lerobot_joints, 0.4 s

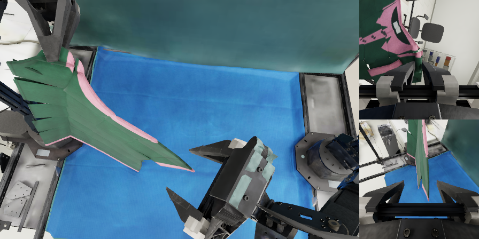R joints 39 17 -42 -53 84 53, -176 14 455, 39 77 -50, 90 -43 5, 68. L joints 27 -4 -43 -80 115 -48, -69 197 595, -87 -26 -42, -38 -22 90, 11. Camera -258 20 852, 40 3 -92, 11 -99 2
{"right_j1.pos": 39.5, "right_j2.pos": 16.7, "right_j3.pos": -41.7, "right_j4.pos": -53.2, "right_j5.pos": 83.6, "right_j6.pos": 53.0, "right_grip.pos": 100, "left_j1.pos": 27.3, "left_j2.pos": -3.5, "left_j3.pos": -43.3, "left_j4.pos": -79.5, "left_j5.pos": 114.6, "left_j6.pos": -48.2, "left_grip.pos": 16}

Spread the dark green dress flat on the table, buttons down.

{"right_j1.pos": 39.5, "right_j2.pos": 15.1, "right_j3.pos": -42.2, "right_j4.pos": -53.4, "right_j5.pos": 83.6, "right_j6.pos": 52.7, "right_grip.pos": 100, "left_j1.pos": 27.3, "left_j2.pos": -3.5, "left_j3.pos": -43.3, "left_j4.pos": -79.5, "left_j5.pos": 114.6, "left_j6.pos": -48.2, "left_grip.pos": 0}
